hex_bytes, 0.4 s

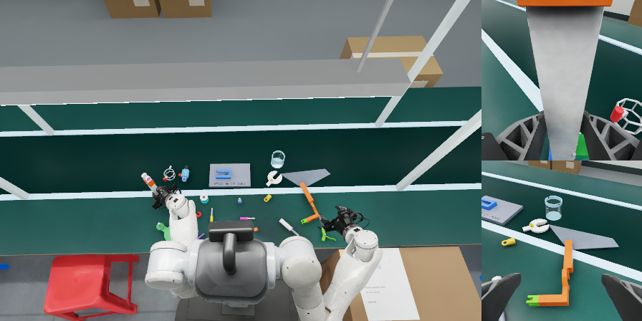R 377 1177 415, -29 58 76, 92 -4 38, 82. L -440 1280 564, -67 50 55, 63 -2 78, 28. Camera 1395, -1 86 50, 100 1 0

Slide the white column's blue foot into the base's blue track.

8157C086782C8197E300087C7FE7AF7FF80B7FCFFF
